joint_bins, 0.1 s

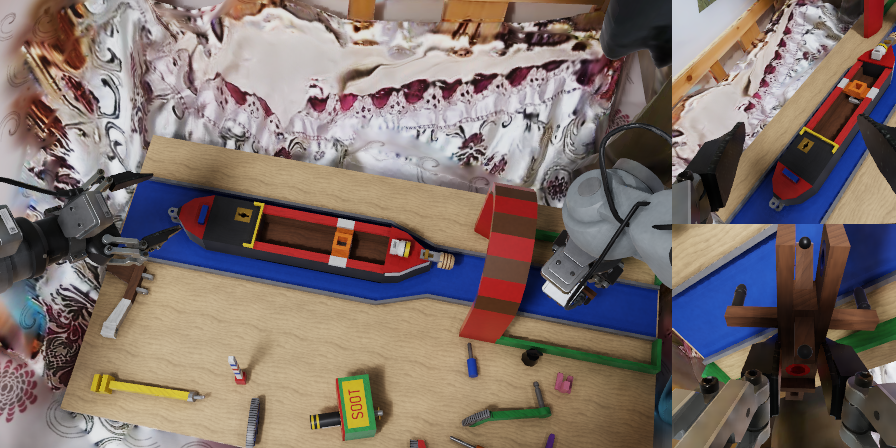R joints -118 -58 57 96 13 1 -49, 512 -281 220, 18 -18 -97, 64 77 -2, 23. L joints -32 -2 71 -100 -60 5 43, 522 286 396, 55 -66 -51, -83 -52 -22, 72. Camera 106 59 1290, 40 1 -92, 3 -100 0

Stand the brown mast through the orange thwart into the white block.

131 131 131 130 128 129 123 0 128 131 128 119 132 128 120 131
